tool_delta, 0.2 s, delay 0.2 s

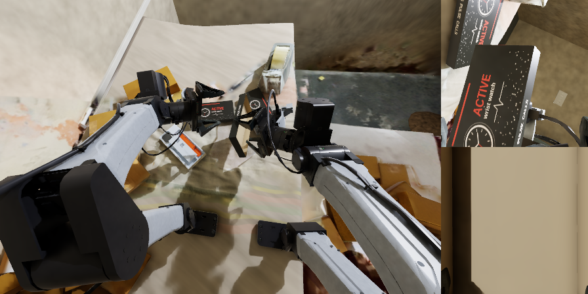R 41 417 212, -75 46 47, 33 88 -33, 91. L -39 394 278, 89 34 30, 18 -87 46, 97. Camera 565, -7 93 36, 100 8 0

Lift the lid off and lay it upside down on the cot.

R482521504464515476497 L509476460534519511501
